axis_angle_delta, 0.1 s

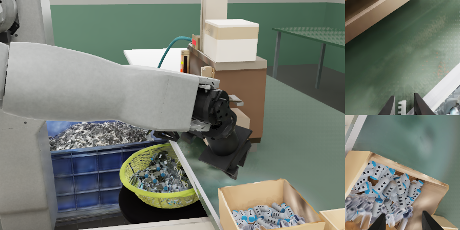R 557 -489 156, 44 32 -84, 70 48 54, 32. L 527 5 12, 72 -45 -53, -62 -77 -17, 17. Camera 297 -1098 527, 18 92 -35, 98 -19 0

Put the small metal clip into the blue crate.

right position: 0.0 0.0 0.0; gripper: 3.3
left position: 0.1 0.2 -0.1; rotation: 0.10 -0.63 0.77 1.1; gripper: 1.8
